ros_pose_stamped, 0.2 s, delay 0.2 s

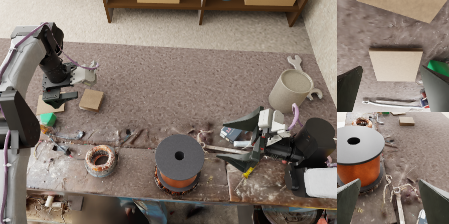R 296 -150 135, 29 96 -2, 96 -28 8, 87. L 504 362 48, 4 -3 -100, -99 -16 -4, 87. Camera 1 -10 715, 55 1 -84, 1 -100 0
right_pose: {position: {x: 0.2964, y: -0.1503, z: 0.1345}, orientation: {x: -0.554, y: -0.449, z: -0.578, w: 0.396}}
right_gripper: {position: 0.0870}
left_pose: {position: {x: 0.5045, y: 0.3618, z: 0.0484}, orientation: {x: -0.761, y: 0.648, z: -0.025, w: 0.003}}
left_gripper: {position: 0.0866}

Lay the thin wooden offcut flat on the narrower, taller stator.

right_pose: {position: {x: 0.2964, y: -0.1503, z: 0.1345}, orientation: {x: -0.555, y: -0.449, z: -0.577, w: 0.397}}
left_pose: {position: {x: 0.5025, y: 0.3600, z: 0.0464}, orientation: {x: -0.763, y: 0.647, z: -0.024, w: -0.001}}
left_gripper: {position: 0.0869}
